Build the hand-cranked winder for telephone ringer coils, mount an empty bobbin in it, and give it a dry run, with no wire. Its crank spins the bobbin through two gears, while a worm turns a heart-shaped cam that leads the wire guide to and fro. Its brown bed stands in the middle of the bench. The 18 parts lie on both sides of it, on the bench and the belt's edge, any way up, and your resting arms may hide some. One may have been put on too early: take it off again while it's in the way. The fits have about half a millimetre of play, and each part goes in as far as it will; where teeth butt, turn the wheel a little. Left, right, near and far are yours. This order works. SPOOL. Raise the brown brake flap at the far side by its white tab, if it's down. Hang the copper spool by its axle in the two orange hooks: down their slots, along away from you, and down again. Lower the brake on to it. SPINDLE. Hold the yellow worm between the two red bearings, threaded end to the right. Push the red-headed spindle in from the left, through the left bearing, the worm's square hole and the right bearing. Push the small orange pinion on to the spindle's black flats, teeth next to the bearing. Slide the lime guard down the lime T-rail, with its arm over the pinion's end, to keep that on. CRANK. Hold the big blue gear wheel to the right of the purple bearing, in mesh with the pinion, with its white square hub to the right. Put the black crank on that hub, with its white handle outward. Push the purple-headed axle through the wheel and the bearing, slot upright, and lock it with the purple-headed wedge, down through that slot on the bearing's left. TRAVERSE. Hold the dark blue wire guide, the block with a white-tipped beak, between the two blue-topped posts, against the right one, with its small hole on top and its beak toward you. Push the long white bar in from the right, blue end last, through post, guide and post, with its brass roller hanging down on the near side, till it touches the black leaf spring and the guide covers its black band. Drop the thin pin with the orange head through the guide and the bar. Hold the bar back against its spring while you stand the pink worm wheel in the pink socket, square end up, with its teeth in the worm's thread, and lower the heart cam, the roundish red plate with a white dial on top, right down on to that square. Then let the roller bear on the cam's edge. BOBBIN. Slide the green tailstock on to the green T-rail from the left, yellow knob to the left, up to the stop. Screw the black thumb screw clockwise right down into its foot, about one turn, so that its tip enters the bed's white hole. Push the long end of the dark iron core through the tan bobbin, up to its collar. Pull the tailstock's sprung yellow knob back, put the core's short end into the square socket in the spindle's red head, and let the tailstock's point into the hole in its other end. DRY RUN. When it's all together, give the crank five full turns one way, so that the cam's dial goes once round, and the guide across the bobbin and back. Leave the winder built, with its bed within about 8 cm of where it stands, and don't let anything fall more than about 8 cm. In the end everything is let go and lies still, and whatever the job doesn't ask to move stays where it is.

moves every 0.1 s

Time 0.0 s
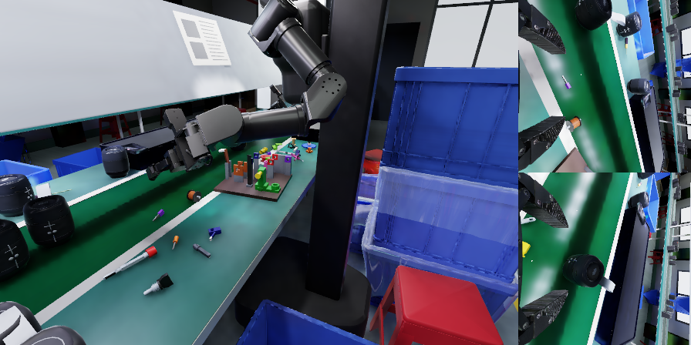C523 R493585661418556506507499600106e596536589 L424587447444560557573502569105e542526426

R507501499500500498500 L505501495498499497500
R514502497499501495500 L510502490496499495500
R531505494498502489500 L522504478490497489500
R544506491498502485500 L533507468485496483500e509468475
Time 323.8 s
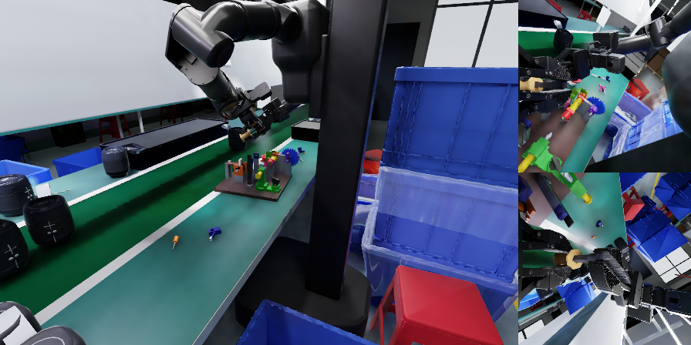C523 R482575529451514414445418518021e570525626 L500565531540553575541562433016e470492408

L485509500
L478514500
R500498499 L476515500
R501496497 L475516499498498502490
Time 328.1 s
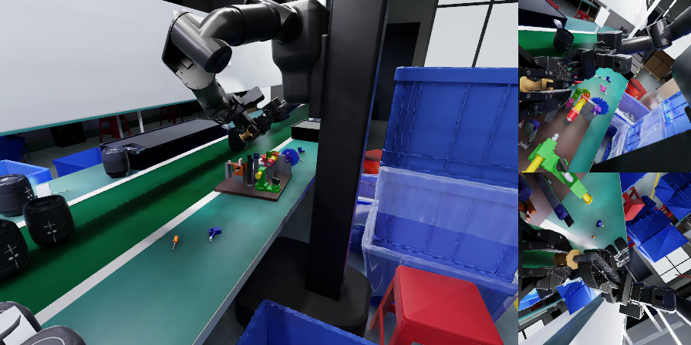C523 R481575529451514414445418518021e570525626 L495568531542551575541563434016e469494409

R499502502 L496503500
R499502502 L496503500
R500501502 L496503500
R500501501 L496503500
L496502500
L497502500
L497502500
L497501500
L498501499
L498501499
L498501500
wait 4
R500500500500500500514
hold
hold
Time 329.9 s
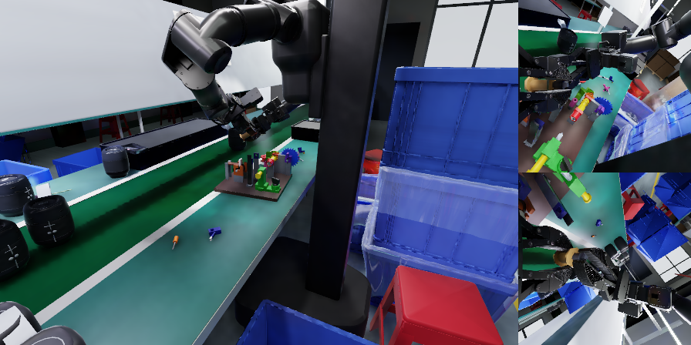C523 R482575528451514414446418518030e570525626 L493570531541553575541562433016e469494409

R499503502501501499493 L505496500
R499503502501501499490 L505496500
R500503502501500499492 L504497500
R499502501 L502499500
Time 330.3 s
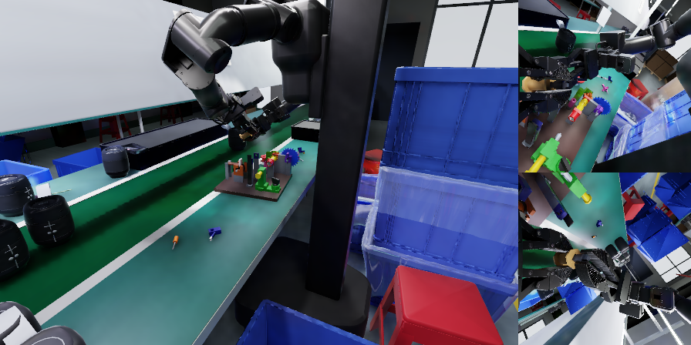C523 R482575529451515414445419518023e571525626 L494569531541552575541562433016e469494409

L501499500
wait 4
L499501500
L497503500
L495504500
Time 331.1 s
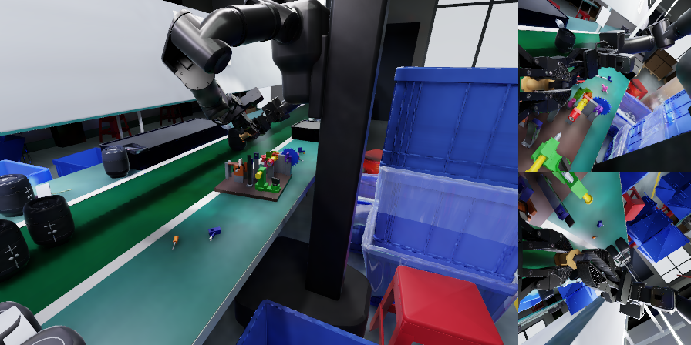C523 R481575529451515414445419517023e570525626 L493569530542552575541562434016e469494410

L495503501
L494503501
L494503500
L494503500
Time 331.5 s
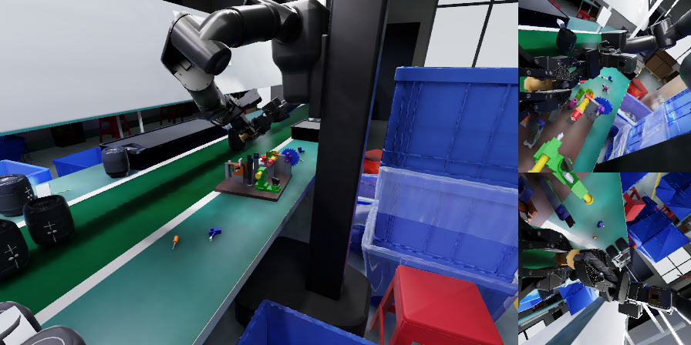C523 R481576529451515414445419517023e570525626 L492570530542552575541562434016e468495410

L494504501
L495503501
L496501500
L496501500
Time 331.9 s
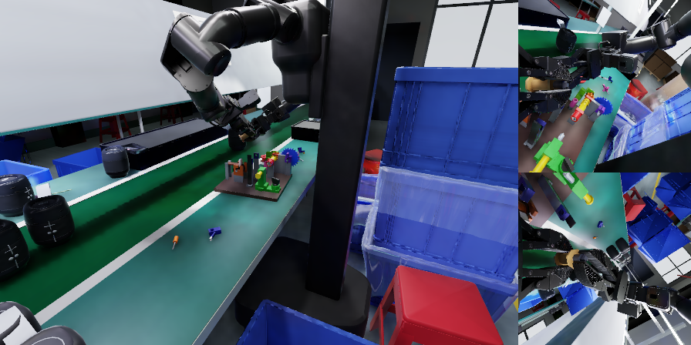C523 R481576529450515415445419517023e570525626 L491570531542551575541563434016e468496410

L497501500
L497501500
L497501500
L497501500
L497501500
L498501500
L498501500
L498501500
L498501500
L498501500
L498501500
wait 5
R501500500500500500478
R501500500500500500478
R501500500500500500480
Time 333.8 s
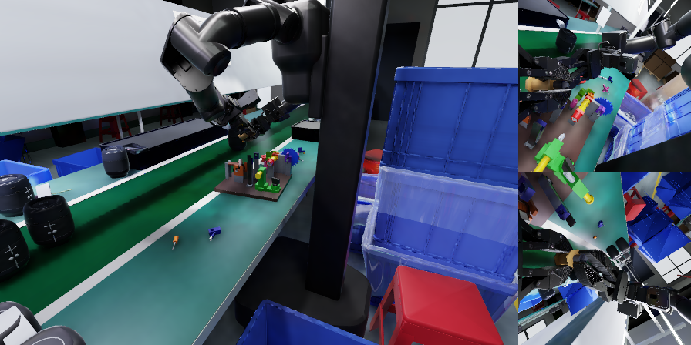C523 R481576529450515415445419517021e570525626 L491570531542551575541563434016e468496410

R501500500500500500480
R501500500500500500480
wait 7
L499502500
L499502500
L499501500
L498501500
L498502500
L498502500
L499501500500500500514
L500500500500500500513
L500500500500500500510
hold
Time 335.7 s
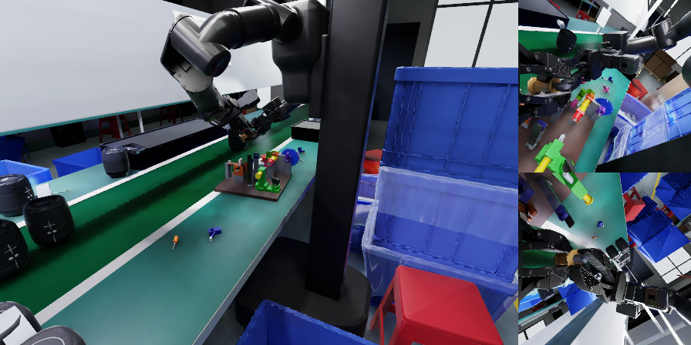C523 R482576529451515414445419517021e571524626 L491570531542551575541563434026e468495410

L498498495
L495495490
L490490480499499499500
L487487474
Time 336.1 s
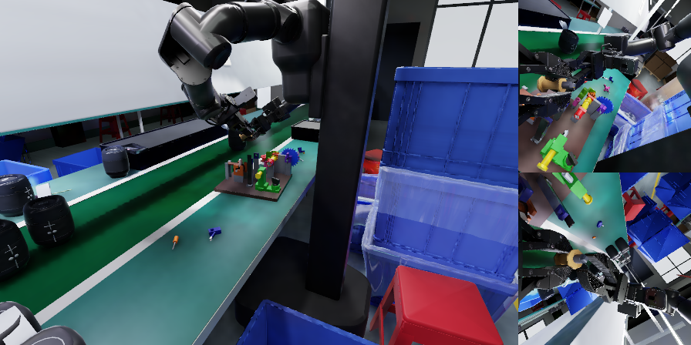C523 R482575529451515414445419518021e571524626 L487568525541552574542562433026e469491408

L493500472498495494500
R498501501 L504511475497492489500
R498501501 L515531470493487482500
L520542469492483478500
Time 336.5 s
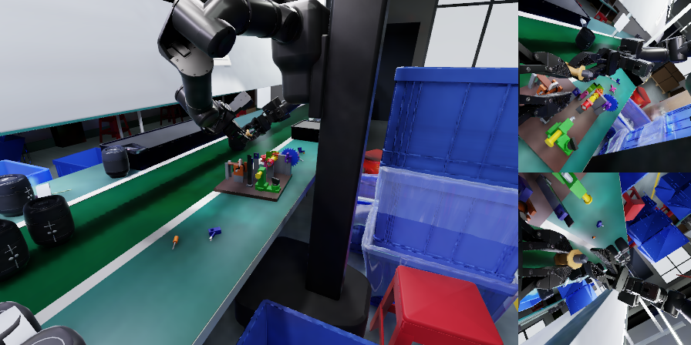C523 R482575529451515414445419518021e571524626 L485576514536551578562550439027e472487406

L523550466491481475500
L524550466491481475500
L522546468492482477500
L521541471493484479500
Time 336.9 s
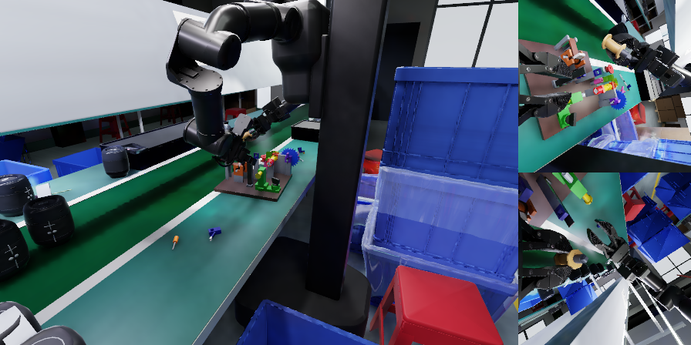C523 R482575529451515414445419518021e571524626 L490596501530550581588519456027e474495406

L518533477494487483500
L516526482495490486500
L513515490498493490500
L512508494499496493500
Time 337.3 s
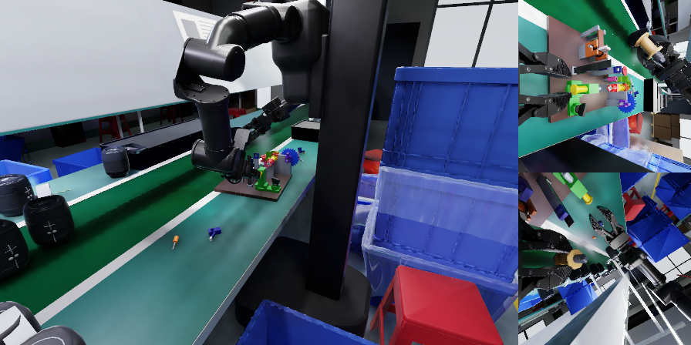C523 R482575529451515414445419518021e571524626 L492607494527552581595502468027e476501408

L510501499501498496500
L509497501
L508496502
L507496502
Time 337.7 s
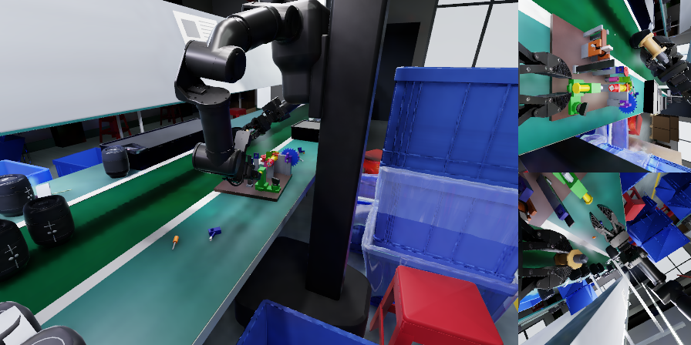C523 R481575529451515414445419518021e571524626 L493608494526551582595501469027e477502408

L507496503
L508495503
L506496502
L503498502
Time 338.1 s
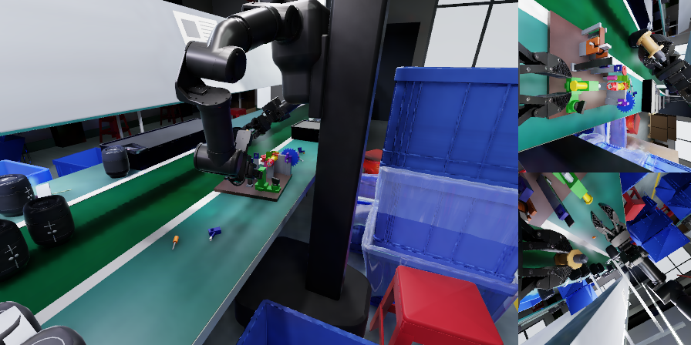C523 R481575529451515414445419518021e571524626 L495607494527550582595500469027e477502408

hold
hold
hold
L502502505500500500523
L504505511500501500523
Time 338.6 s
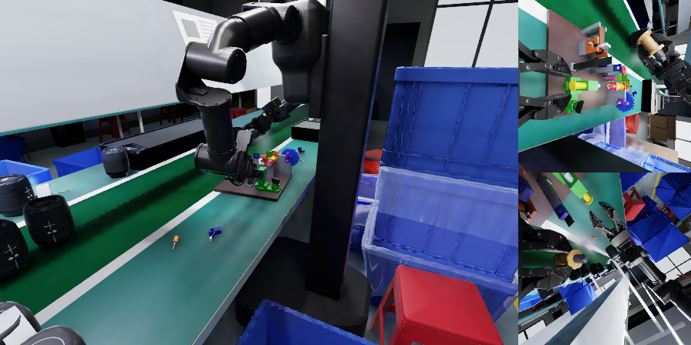C523 R481575529451515414445419518021e571524626 L495608495527550582595500469038e477503408

L506509518500501500517
L506512522500500500506
L503509518
L501506512
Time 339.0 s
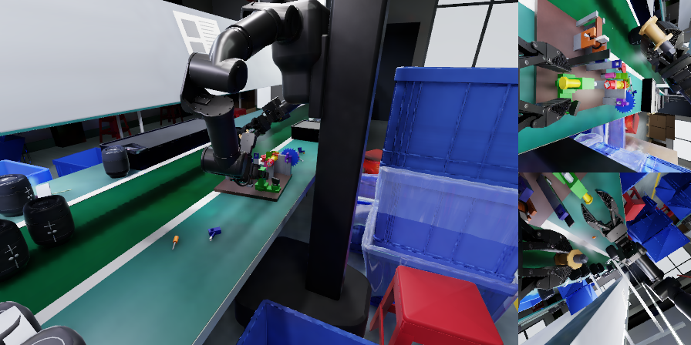C523 R481575529451515414445419518021e571524626 L498611502528549582595499468048e477508411

L498504505
L497501502
L496501500
L497501500
L497501500
L497501500
L497501500
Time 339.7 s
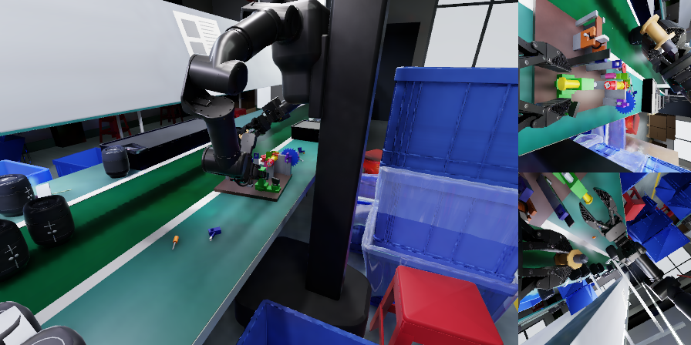C523 R481575529451515414445419518021e571524626 L498612503528550582595499468048e477509411

L498501500
hold
hold
hold
L500500500500500500460
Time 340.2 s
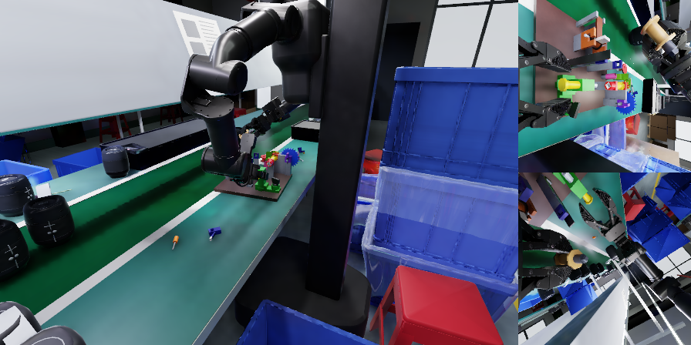C523 R481575529451515414445419518021e571524626 L498612503528550582595500468044e477509411

L500500500500501500460
L500500500500501500460
L500500500500500500477
L500500500500500500477
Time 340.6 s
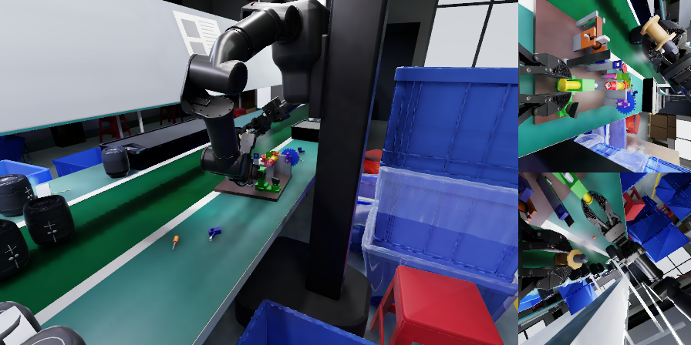C523 R481575529450515414445419518021e571524626 L498612503528550582595500468024e477509411

L500500500500500500477
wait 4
L499500496
L497500493
L495500487
L494500483
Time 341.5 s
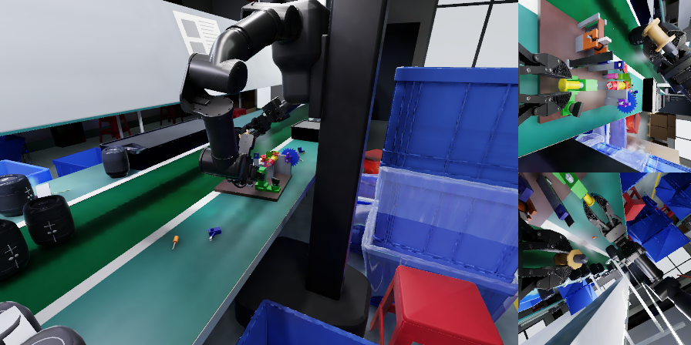C523 R481575529450515414445419518021e571524626 L497612500528550582595500468024e477508411

L495500486
L496500490
L498500495
L499500497
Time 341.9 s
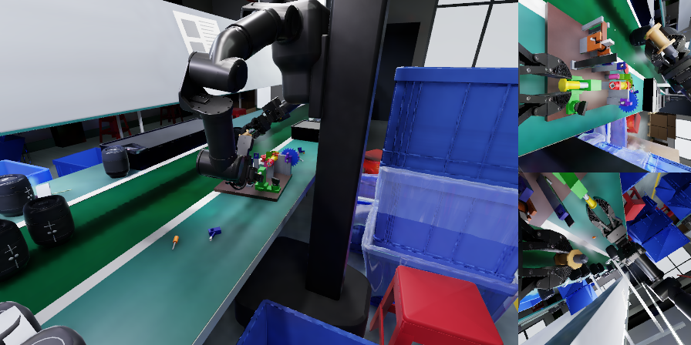C523 R481575529450515414445419518021e571524626 L496612497528550582595500468024e477508410

hold
hold
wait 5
R501499501501498503490
R502497502503496505490
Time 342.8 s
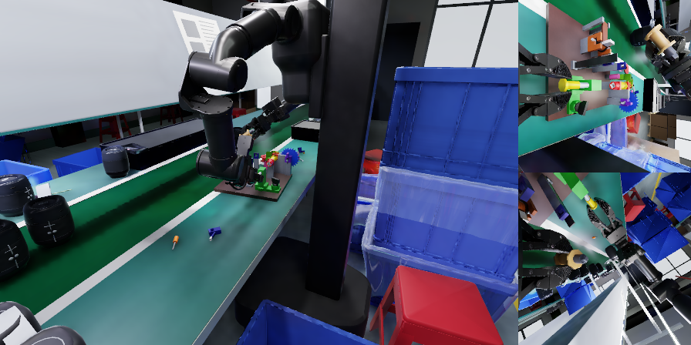C523 R482575529452515414446417516021e570524627 L496612497528550582595500468024e477507410

R504494503507491509490
R506491505511487513490
R506487508514484517490
R507485508515481520490
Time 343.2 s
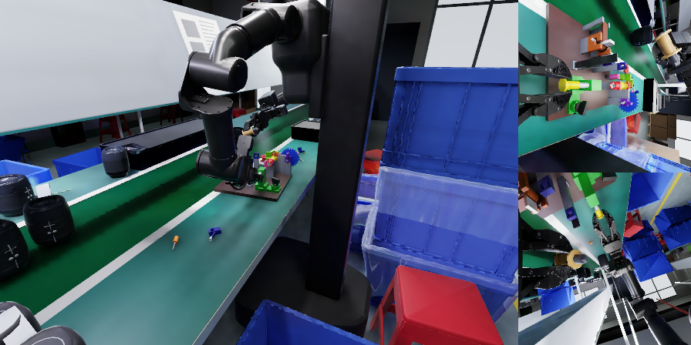C523 R485572530466521408464407492021e565521630 L496612497528550582595500468024e477507410

R507484509516480521490
R506484509516480521490
R507484509516480521490
R507484509516480521490
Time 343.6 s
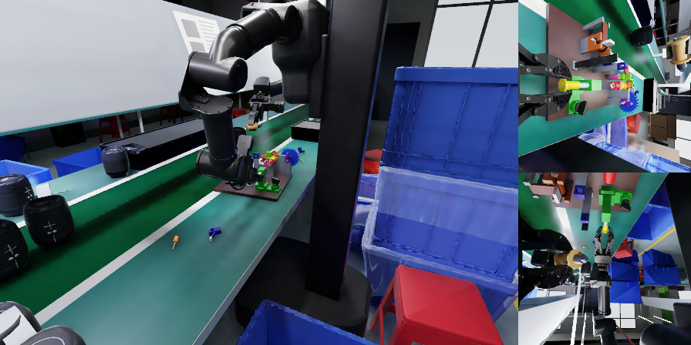C523 R489566534486535408499407464021e558516635 L496612497528550582595500468024e477507410

R507484509517480521490
R507485508517480521490
R507490506516480521490
R507495504516480522490
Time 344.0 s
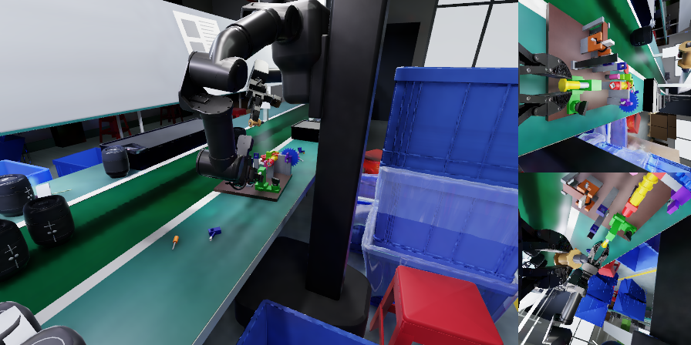C523 R492563537497555417538423448021e551511637 L496612497528550582595500468024e477507410

R509503499516481522490
R510510496517482521490
R512523491517482521490
R512532488517482522490
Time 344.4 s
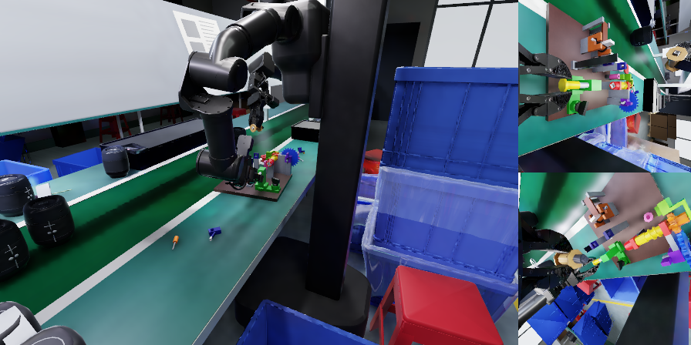C523 R494570537495574433572457446021e546513636 L496612497528550582595500468024e477507410

R516544482517483520490
R517553478517484519490e487520484
R519554477515486517490e487519483
R519551479513486515490
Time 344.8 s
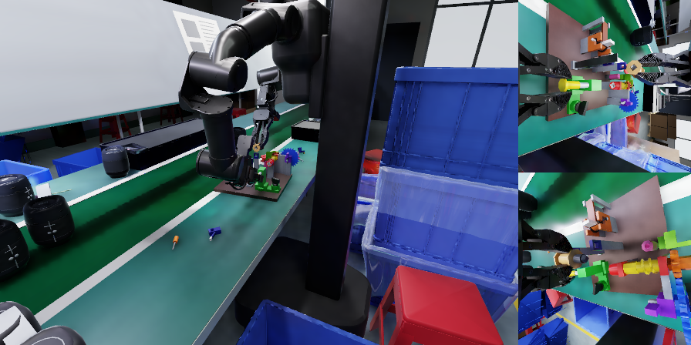C523 R497591530482585451590494457021e541520629 L496612497528550582595500468024e477507410

R517542482510489512490
R515535486508492509490
R511524491506494506490
R509516494504496503490
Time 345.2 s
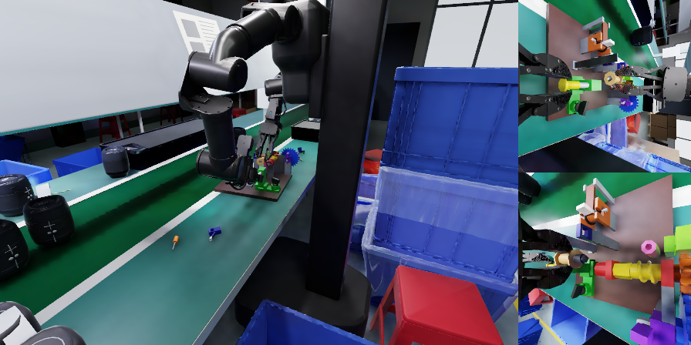C523 R500603525476587458594510467021e538525624 L496612497528550582595500468024e477507410

R503507498
R502503500
hold
hold
R502503499500500499490
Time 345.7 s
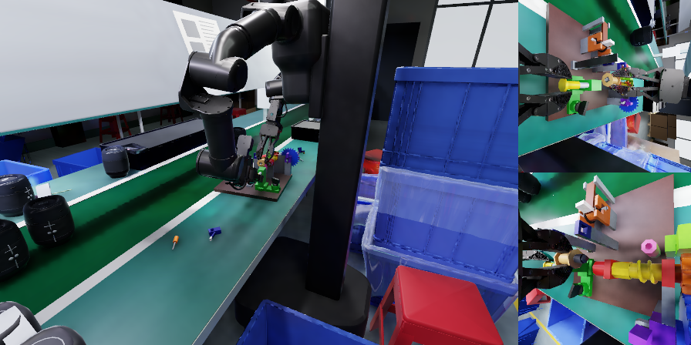C523 R501604525475588459594511468021e537526623 L496612497528550582595500468024e477507410

R503505499500500498490
R506510498
R509515496
R510514497
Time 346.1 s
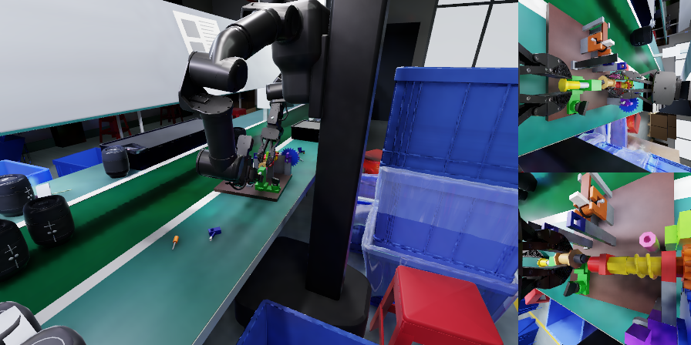C523 R503609524477588459594510468021e538527622 L496612497528550582595500468024e477507410

R508510498
R503505499
R501502500
hold
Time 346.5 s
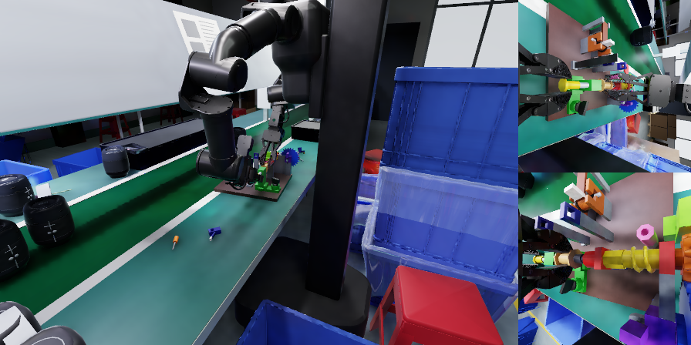C523 R504610524477588459594510468021e539527622 L496612497528550582595500468024e477507410

hold
R501500502
R502500504
R503501506
R503500506
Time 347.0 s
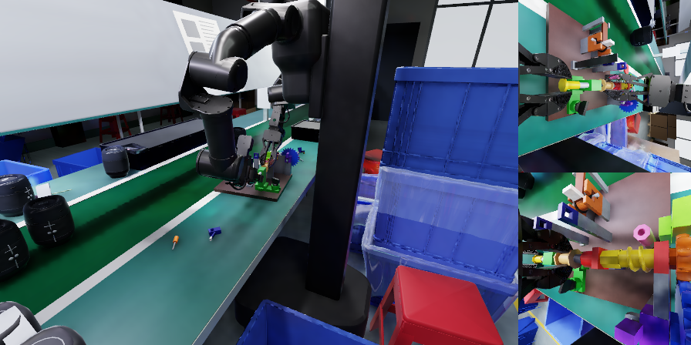C523 R505611525477588459594510467021e539527623 L496612497528550582595500468024e477507410

R502500504
R501500502
hold
hold
R501500502
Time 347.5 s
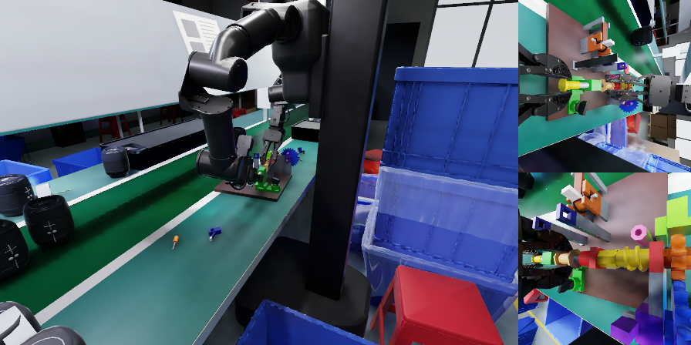C523 R505611526477588459594510468021e540526623 L496612497528550582595500468024e477507410

R501500503
R500500503
hold
hold
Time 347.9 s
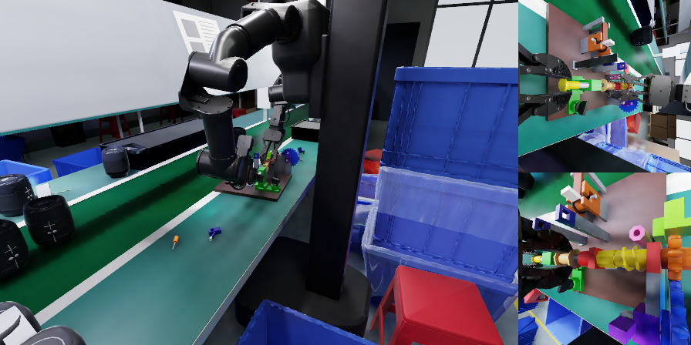C523 R505610527477588458594510468021e540526624 L496612497528550582595500468024e477507410

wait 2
R500500500 L500500502
R500501500 L501500504
L502500507
L503500510
L504500511
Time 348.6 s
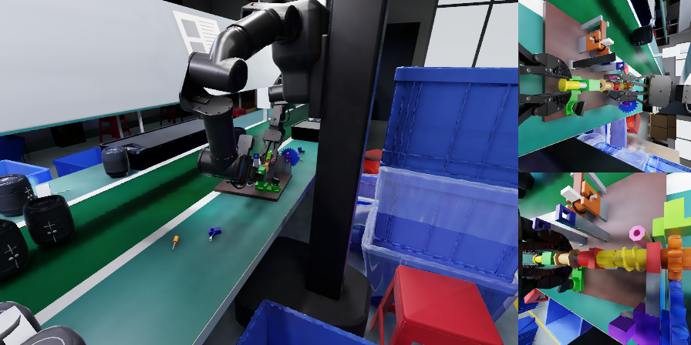C523 R505610527477588458594510468021e540526624 L496612499528550582595500468024e477508410

L504499510500501500490
L503499508
L502499508
L502500505
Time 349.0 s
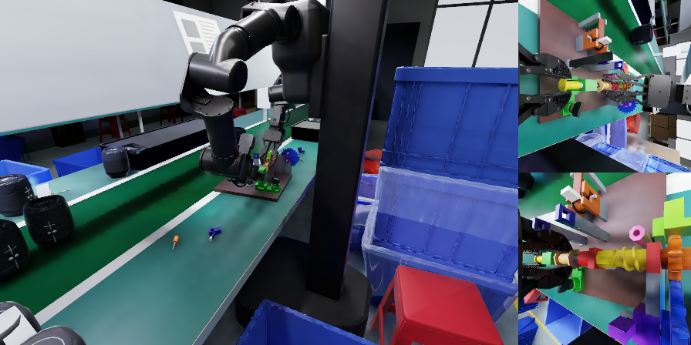C523 R505611527477588459594510468021e540526624 L497612501528550582595499468024e477508411

L501500503
L501500502
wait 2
L501500501501501500520
L500500501501501500520
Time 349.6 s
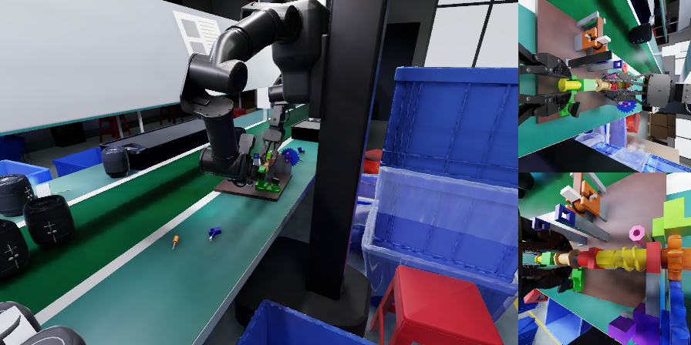C523 R505611527477588459594510468021e540526624 L497612502529550582594500467030e477509411

L500500501500500500517
L500500500500500500507
hold
hold
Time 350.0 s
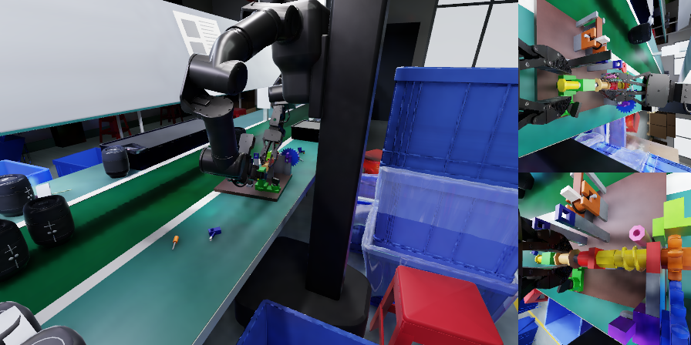C523 R505611527477588459594510468021e540526624 L497612502529549582594500467042e477509411

hold
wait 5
R500500500500500499520 L498497495500500500508
R500500500500500499520 L496494490500500500508
R500499499500500500517 L491488477498501501506
